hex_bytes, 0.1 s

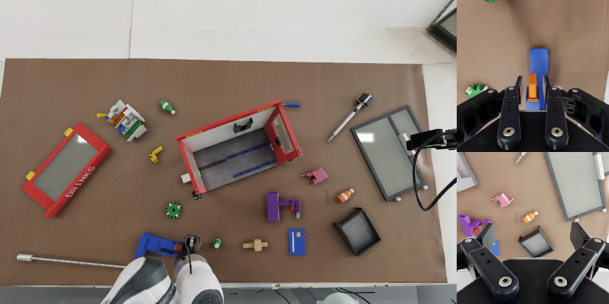R 440 525 91, -1 100 1, 100 1 0, 88. L -130 843 -193, -29 95 10, -26 2 -96, 30. Camera 890, 2 99 14, 100 -2 0

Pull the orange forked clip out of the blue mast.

8008008008008008000007F2809808800800800A97
